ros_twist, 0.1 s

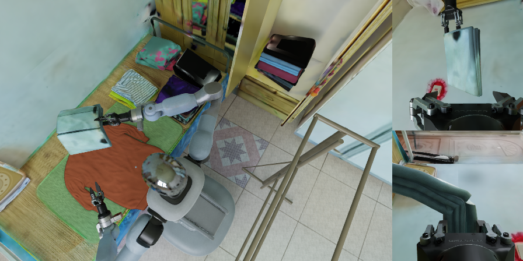R 553 -61 495, 72 69 0, 0 0 100, 48. L 430 215 315, 70 -54 47, 37 -29 -88, 101. Camera -170 87 1613, 21 -32 -92, -84 -54 0

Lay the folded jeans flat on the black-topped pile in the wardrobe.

right_twist: {linear: {x: 0.000, y: 0.000, z: 0.000}, angular: {x: 0.00, y: 0.00, z: 0.00}}
right_gripper: {position: 0.007}
left_twist: {linear: {x: -0.027, y: 0.023, z: -0.011}, angular: {x: 0.12, y: 0.10, z: 0.05}}
left_gripper: {position: 0.103}
